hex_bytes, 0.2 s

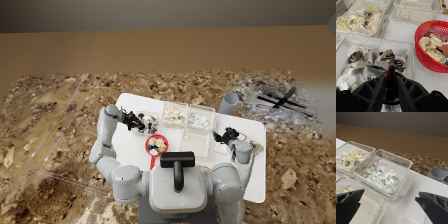R 317 1085 485, -23 58 78, 96 2 27, 79. L -223 1183 583, 69 72 -1, 2 -3 -100, 13. Camera 1302, -2 86 50, 100 2 0

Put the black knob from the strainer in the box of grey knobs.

8008008008008008000007A080B8D37F0829815FFF
